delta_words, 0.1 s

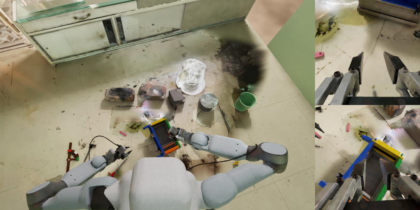R 87 1196 324, -56 74 38, 48 -9 88, 25. L -190 1378 233, 57 70 43, 66 -8 -75, 34. Camera 1509, 2 91 41, 100 -2 0

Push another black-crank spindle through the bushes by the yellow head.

R left 7 up 21 away 3 tipaway 1 cw 8 tipleft 5 open 1 L left 36 down 7 away 3 tipnear 2 ccw 2 tipleft 2 open 1
